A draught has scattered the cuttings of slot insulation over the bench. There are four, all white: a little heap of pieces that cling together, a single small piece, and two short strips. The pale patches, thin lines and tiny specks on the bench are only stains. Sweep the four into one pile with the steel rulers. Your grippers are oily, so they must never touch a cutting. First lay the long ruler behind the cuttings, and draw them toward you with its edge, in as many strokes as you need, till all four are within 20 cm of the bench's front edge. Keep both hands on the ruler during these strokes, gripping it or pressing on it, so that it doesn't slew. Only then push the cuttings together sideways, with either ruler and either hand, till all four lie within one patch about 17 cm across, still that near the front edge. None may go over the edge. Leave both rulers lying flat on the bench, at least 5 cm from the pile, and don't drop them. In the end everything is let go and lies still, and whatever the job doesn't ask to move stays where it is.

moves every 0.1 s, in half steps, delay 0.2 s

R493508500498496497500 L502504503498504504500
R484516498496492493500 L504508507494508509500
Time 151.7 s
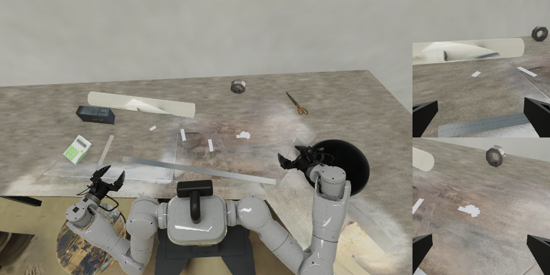C563 R585743357467558574592501540089e588736240 L380773349535528589593498464090e413788248

R459536496488482486500e499456498 L510516515487520521495e437456474
R445552496482476481500e504442502 L514522522484530530495e411436471
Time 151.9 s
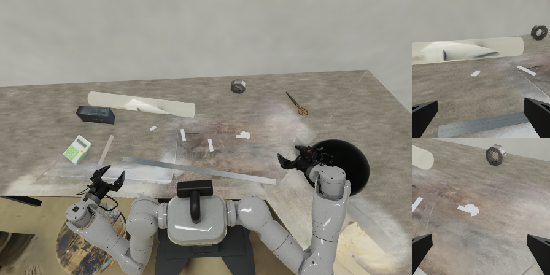C563 R585744357467559574591500541089e588735240 L380773350536529589593499463090e412787248

R428574493477468472490 L519536528476540540492
R416586493475462466490 L520540534473546547494
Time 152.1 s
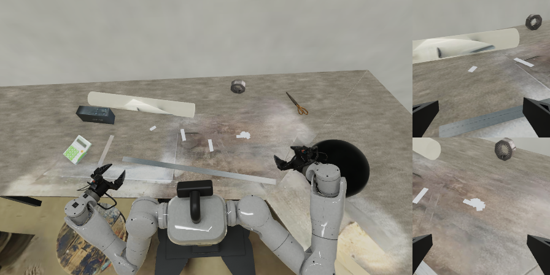C563 R578750356465566566587496550089e588729240 L381776352541538582588507453086e403782246

R402592490471456467488 L523540538471548550492e373398529
R401594492470454465493e549444585 L523538538471548550494e377380543
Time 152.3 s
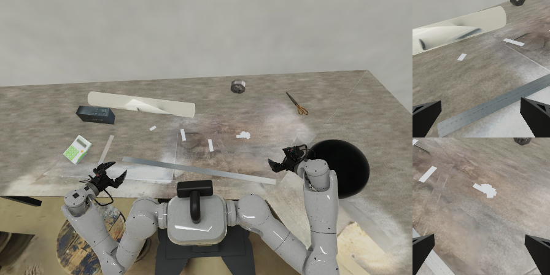C563 R571758356466576556579490561080e591725244 L383780356546553571577516438081e391774247

R401594492471454464491e556452617 L525546534468550550492
R401594489471454464493 L523546535469550552494
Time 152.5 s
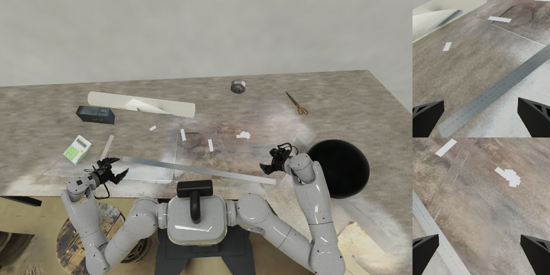C563 R564765355468583545570489570075e595721250 L385782359546564562566521428077e382766250

R401592492473456467491 L523544535471550550491
R400592494475456469494 L522544536471550550494e440380619
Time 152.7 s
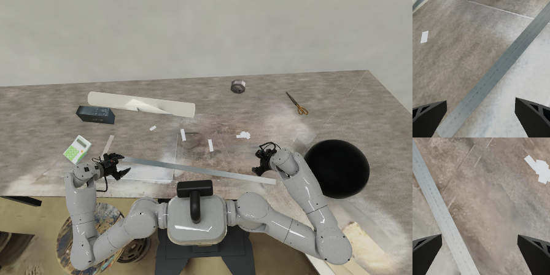C563 R552778354477593528553488584068e602717267 L387788363541581542544523413071e370753260

R408596492473458470492 L520550537471550550492e460378635
R403614492471454464494e424388757 L522558536469550552494
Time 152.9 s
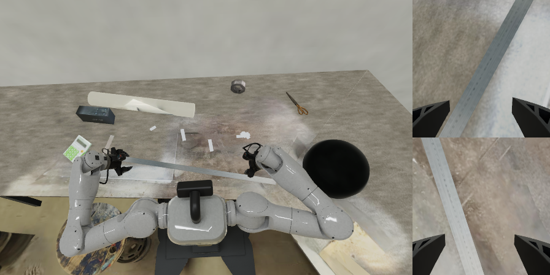C563 R544785354482597519542490590063e604714281 L389792367532591528524520405065e363741271

R398630491471454467495e399400774 L521564532471546546492
R381646488470450472500e374424788 L519568528474542541495
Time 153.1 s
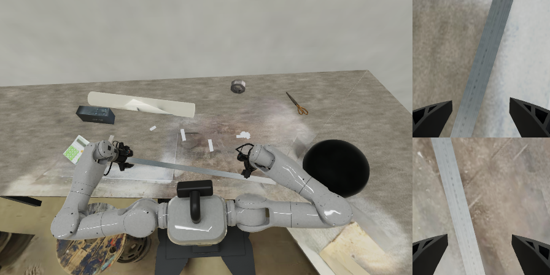C563 R544788354487598516539491591059e603709288 L391796370522596517509515402062e361733282

R381638483473454482500e381454755 L510556515486526526500
R391622477477462491500e393482708 L506542506493512512500e514476543
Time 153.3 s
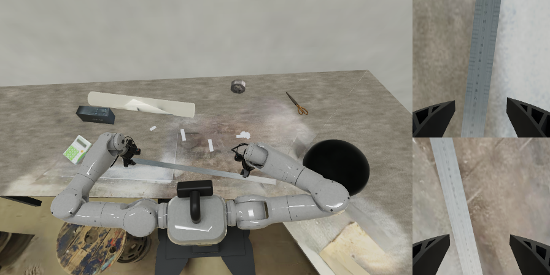C563 R543794355497599510533492594056e597699303 L393804375505600503489504401056e362724298

R418586475484474498500e427504635 L499522498e507486517
R467534483493490500500
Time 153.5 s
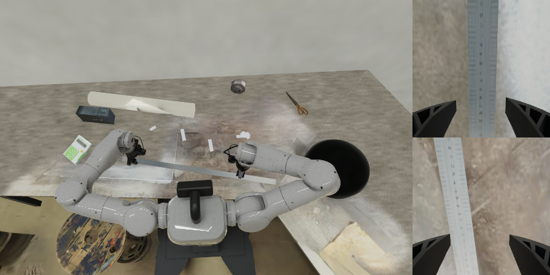C563 R533805354500600503521497598056e589696319 L394809375500600500484501401056e364721304

R497502502
hold
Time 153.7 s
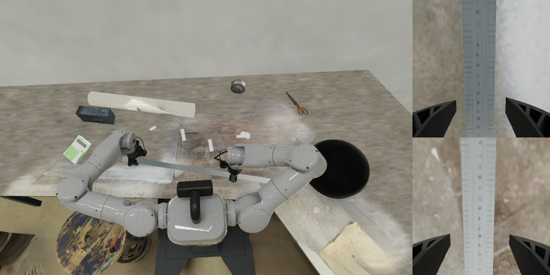C563 R529809352500600500517500599056e585696327 L393810375500600500483500401056e364720305

hold
Le507472507
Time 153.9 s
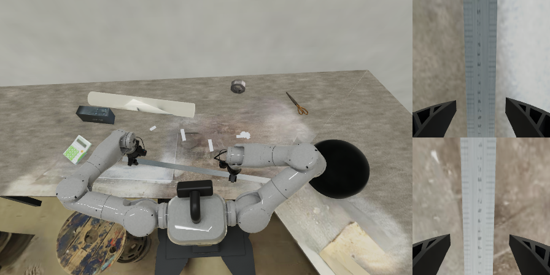C563 R529809352500600500517500599056e585696327 L393809375500600500483500401056e365719306

Le516444516
L496494505e522432519
L496494505e528430520
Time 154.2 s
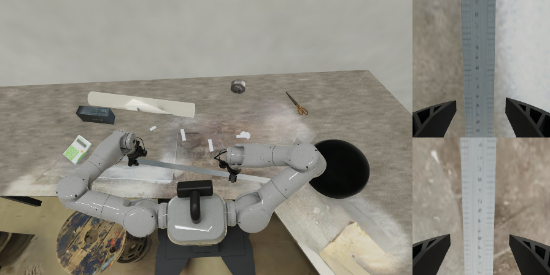C563 R529809352500600500517500599056e585696327 L394810375500600500483500401056e365717306

L497492507e534424523
L496486512e542418523
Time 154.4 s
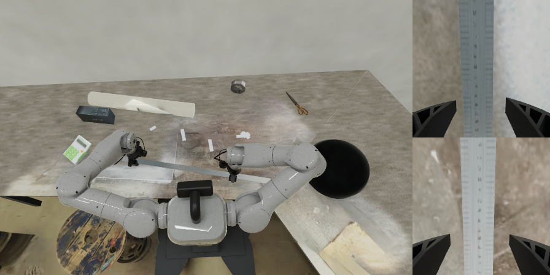C563 R529809352500600500517500599056e585696327 L394811374500600498482498402056e368710309

L491488508e548418526
L489490505e554418527
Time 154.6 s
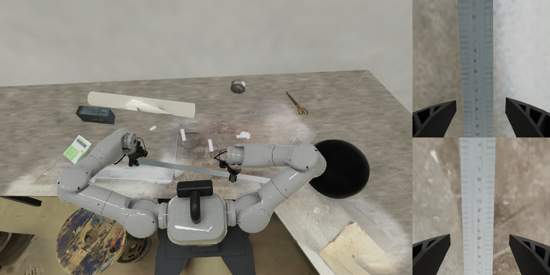C563 R529809352500600500517500599056e585696327 L395811375500600499481499402056e370705311

L485492503e557424527
L485494503
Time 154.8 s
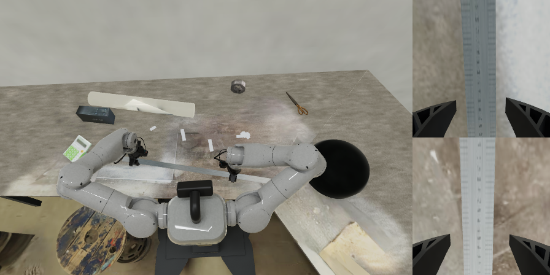C563 R529809352500600500517500599056e585696327 L395810375500600499481499402056e373701313

L489494502
L497496502
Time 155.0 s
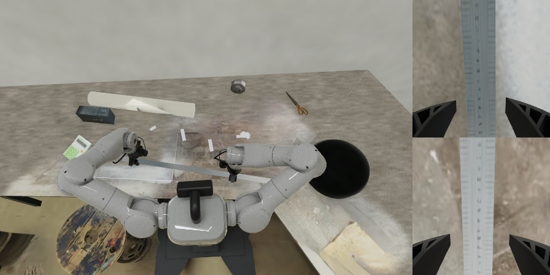C563 R529809352500600500517500599056e585696327 L394810375499600499482499402056e376696315

hold
hold
